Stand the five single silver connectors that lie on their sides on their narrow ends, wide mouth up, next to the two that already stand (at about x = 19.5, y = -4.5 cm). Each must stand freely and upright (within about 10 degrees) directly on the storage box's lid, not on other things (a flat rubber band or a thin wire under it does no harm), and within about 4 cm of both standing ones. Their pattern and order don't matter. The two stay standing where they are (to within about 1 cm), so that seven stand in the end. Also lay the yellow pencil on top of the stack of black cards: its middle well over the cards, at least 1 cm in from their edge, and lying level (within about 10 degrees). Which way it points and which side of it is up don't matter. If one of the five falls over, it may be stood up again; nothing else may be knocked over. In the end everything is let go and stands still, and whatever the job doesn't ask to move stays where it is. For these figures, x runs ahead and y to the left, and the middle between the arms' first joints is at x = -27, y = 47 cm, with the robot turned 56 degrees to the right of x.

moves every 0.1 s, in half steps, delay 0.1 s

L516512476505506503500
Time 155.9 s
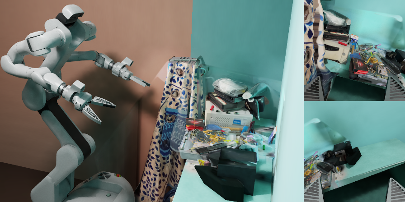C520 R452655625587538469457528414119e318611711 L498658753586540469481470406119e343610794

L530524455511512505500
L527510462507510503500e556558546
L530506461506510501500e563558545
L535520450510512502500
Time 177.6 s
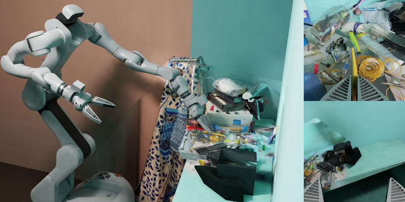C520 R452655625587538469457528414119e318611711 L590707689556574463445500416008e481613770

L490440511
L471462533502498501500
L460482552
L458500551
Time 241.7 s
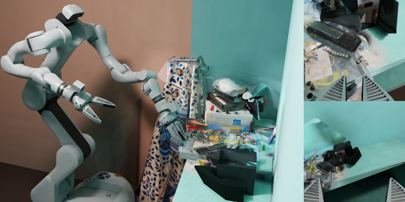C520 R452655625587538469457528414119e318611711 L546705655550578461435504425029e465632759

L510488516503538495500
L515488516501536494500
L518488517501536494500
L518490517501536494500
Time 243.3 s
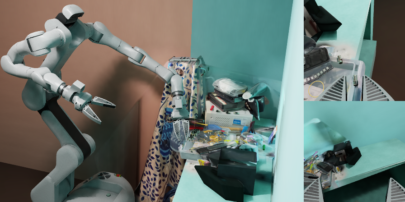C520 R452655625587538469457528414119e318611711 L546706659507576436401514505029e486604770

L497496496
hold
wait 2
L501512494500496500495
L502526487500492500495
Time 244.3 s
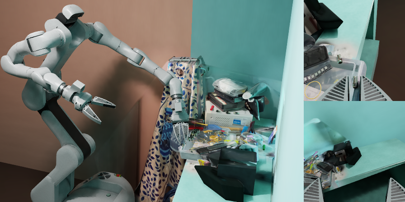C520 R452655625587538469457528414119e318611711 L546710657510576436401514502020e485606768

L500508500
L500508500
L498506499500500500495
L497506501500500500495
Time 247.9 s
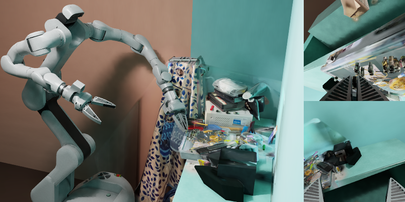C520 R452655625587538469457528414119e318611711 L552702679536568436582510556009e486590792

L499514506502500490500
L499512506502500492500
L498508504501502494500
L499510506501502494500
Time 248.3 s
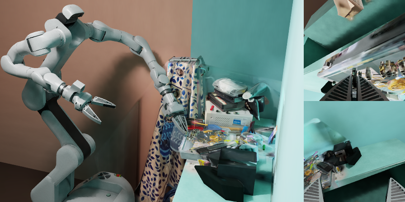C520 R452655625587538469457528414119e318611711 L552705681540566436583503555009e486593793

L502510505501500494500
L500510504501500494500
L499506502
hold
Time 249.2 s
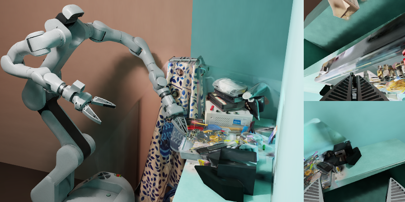C520 R452655625587538469457528414119e318611711 L553708681543564436583499555009e485595792

L503512495
L502510496
L502510496
L501510498
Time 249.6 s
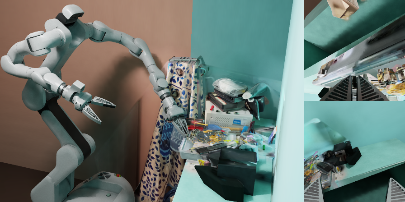C520 R452655625587538469457528414119e318611711 L553710681543564436583499555009e485596790

L499508497
L498504499
L498502499500500500514
L500502500500500500509
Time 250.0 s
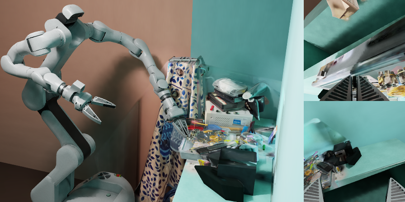C520 R452655625587538469457528414119e318611711 L553711681543564436583500555011e485597790

hold
hold
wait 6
L496492505
L492486512
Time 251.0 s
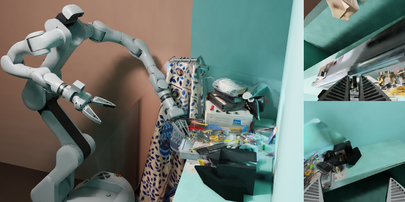C520 R452655625587538469457528414119e318611711 L553711681542564436583500555018e485597790

L492468521
L493456525
L499456493494492513509
L505464461487484527509
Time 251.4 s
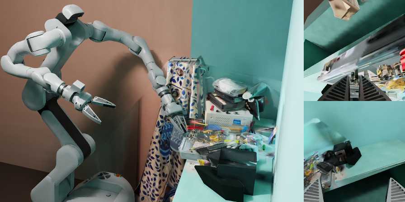C520 R452655625587538469457528414119e318611711 L550705683542565436583502556019e485593794

L509470434486482529506
L508484426490484526500
L505492438492488521500
L503494466481468535500
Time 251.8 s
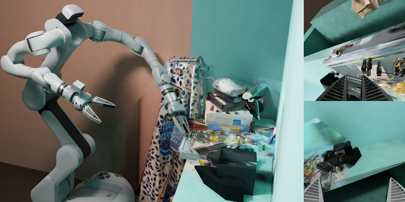C520 R452655625587538469457528414119e318611711 L552701672536567435574522564025e487593789

L502496490470444554500
L498506504467436560500
L497510507468436562500
L495510506467438564500
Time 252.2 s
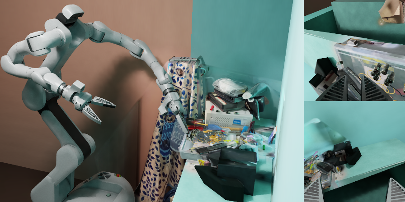C520 R452655625587538469457528414119e318611711 L553699668536567435531557576025e486598788

L497510505467438562500e474552519
L496512505468436562500e470556517
L480524504469438565500
L484516501467438564500
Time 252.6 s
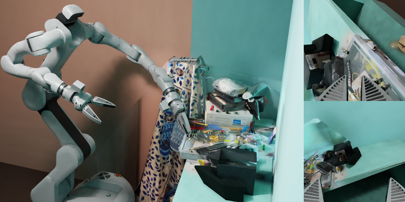C520 R452655625587538469457528414119e318611711 L553700669536567435460574554025e480607791

L490510502466436563500
L488512501466438563500
L485512499467438564500
L489510468477458549500
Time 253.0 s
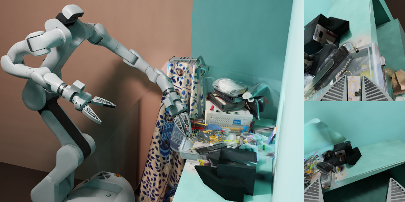C520 R452655625587538469457528414119e318611711 L554700670536567435415553507025e477614790

L490510436486478533500
L499498436492488523500
L506490436491488520500
L505492438491488520500e506508436
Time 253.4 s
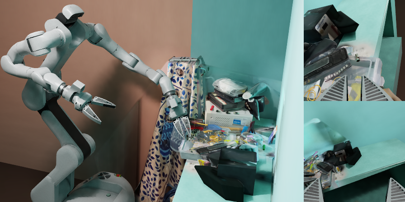C520 R452655625587538469457528414119e318611711 L553703659532569435407536492025e477618780

L503494442491490518500
L498498453494492513500
L501500465494492513500
L503500470494492513500
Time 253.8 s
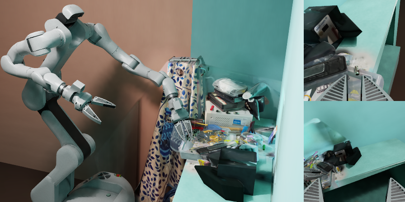C520 R452655625587538469457528414119e318611711 L553704652529570435405527486025e478619772

L504500478495494511500
L503498479496494509500
L502496481497496507500
L501496483497496507500
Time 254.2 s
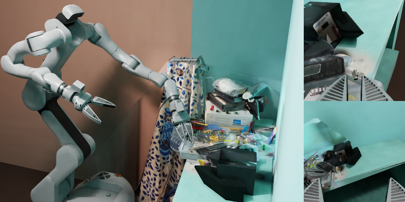C520 R452655625587538469457528414119e318611711 L554706648527571435404519481025e478618766

L502496486495496506500
L501496485495496506500
L501496485496496505500
L503492488
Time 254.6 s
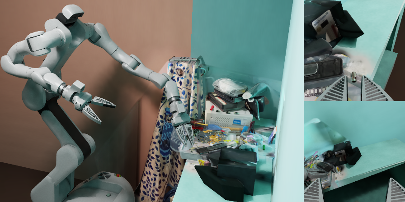C520 R452655625587538469457528414119e318611711 L553707646526571434404515478025e478617763

L503492493
L504490495
L503488493
L503488493
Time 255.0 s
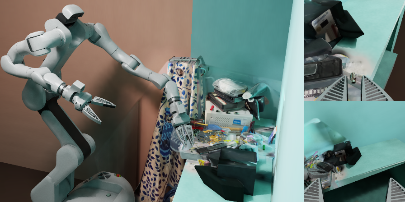C520 R452655625587538469457528414119e318611711 L553707646526571435404515477025e478617762

L503490495
L502494496
L502496496
hold
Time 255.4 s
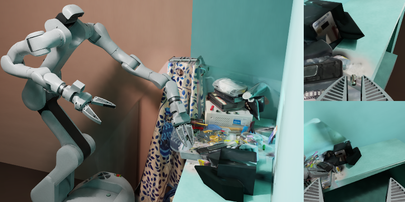C520 R452655625587538469457528414119e318611711 L554706645526570434404515477025e479617762

hold
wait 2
L506512492499500502495
L511524485499500502495
L505522485502500501495
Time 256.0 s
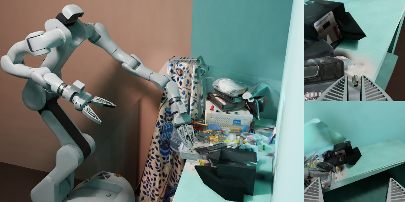C520 R452655625587538469457528414119e318611711 L555708644526570434404514476022e479616760

L498518490
L498512495
L500512500
L499508502
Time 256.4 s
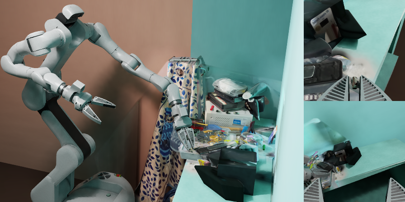C520 R452655625587538469457528414119e318611711 L555711642526570434404513476019e479614755

L499508502
L499506502501502498495
L498506504501502498495
L498506504503502499495
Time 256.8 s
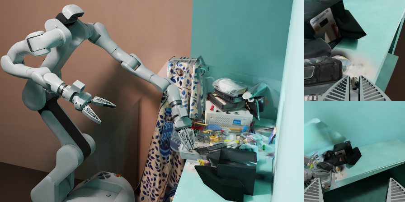C520 R452655625587538469457528414119e318611711 L556711642526570433404513476015e479614755

L498506504503500499495
L497504501500500500495
L499504502500500500495
L501502503500500500495
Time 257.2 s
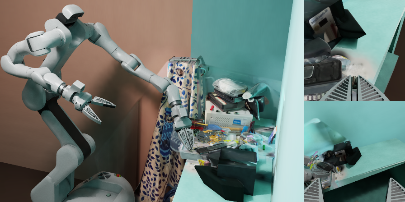C520 R452655625587538469457528414119e318611711 L555711642526570434404514477009e479614755

L501502503502500501495
L501490503502500501508
L499478502
L503462499503512488500
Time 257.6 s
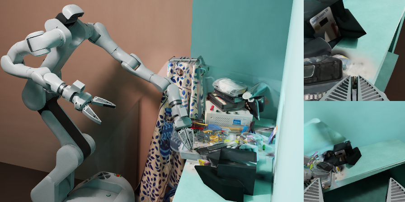C520 R452655625587538469457528414119e318611711 L556709643526571434404514477009e480614756

L507454499508522479500
L507446519511524472500
L506438534513522468500
L500464562514520471500
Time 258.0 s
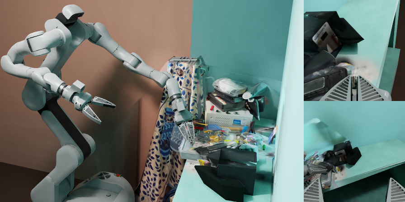C520 R452655625587538469457528414119e318611711 L556700644528571435405530492009e481613763

L496480573514518476500
L496492565511512481500
L498498532518534466500
L498504510527558448500
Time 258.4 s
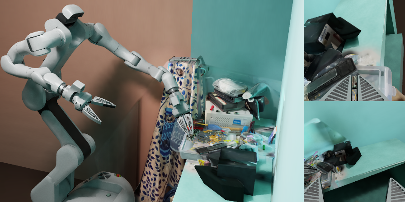C520 R452655625587538469457528414119e318611711 L556697656533571438413548509009e481613776

L504488500528568440500
L509484500530566441500
L508484497530568441500
L509482495528568440500e517464492
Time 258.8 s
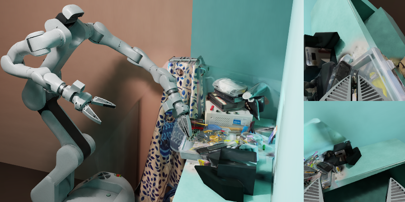C520 R452655625587538469457528414119e318611711 L555698657532572438461570560009e485605778

L508484497528568440500e516464490
L497494496529568443500
L502490496529566443500
L507484494529566443500
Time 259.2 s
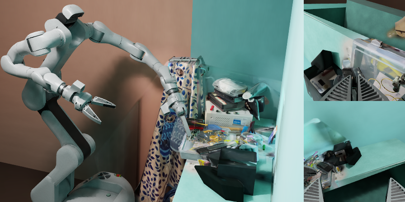C520 R452655625587538469457528414119e318611711 L555698657533571438517560578009e488598776

L504484524522546457500
L501482554515524472500
L499492559511514481500
L500496562511512481500
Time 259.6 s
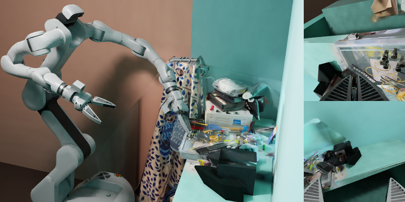C520 R452655625587538469457528414119e318611711 L555697664535571439554538575009e489592780

L500498566512514479500
L499500559510512483500
L499508553510512483500e488502541
L498516547510512483500e486506533
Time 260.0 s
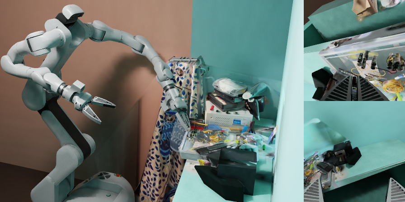C520 R452655625587538469457528414119e318611711 L556697676540571442565523572009e487590789

L489528546510510487500
L491520533509508491500
L495518520506508492500
L497520512506508492500
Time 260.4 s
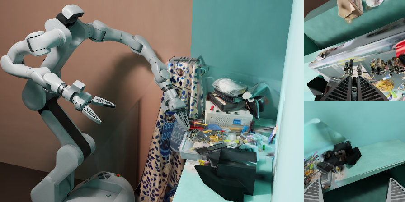C520 R452655625587538469457528414119e318611711 L555701684543571444572511569009e486591794

L496520509505506494500
L497516507504506495500
L496514505504504495500
L496512505504504495500
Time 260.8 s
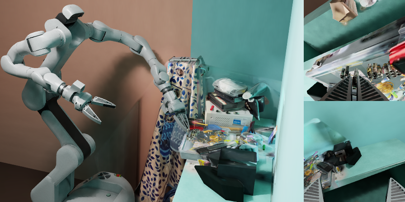C520 R452655625587538469457528414119e318611711 L555704686544571445575505566009e485592794

L495512502502504496500
L495512502502504496500
L496512505504504497500
L496508503
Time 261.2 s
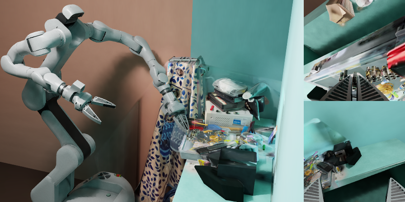C520 R452655625587538469457528414119e318611711 L555706687545571445577500564009e485592794

L497504501
L497504501
L497504501
L496502498
L496502498
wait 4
L501508498
